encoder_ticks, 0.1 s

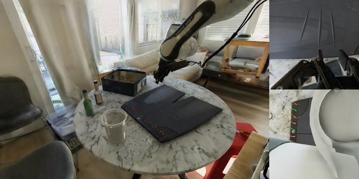R joints -13 15 6 -122 0 155 -8, 641 -81 172, 29 -1 -96, 2 100 -1, 35. Camera 112 516 515, 72 -53 -45, -61 -79 -3
1898,2221,2114,656,2052,3812,1958,35

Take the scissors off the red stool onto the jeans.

1864,2175,2118,609,2093,3794,1908,35
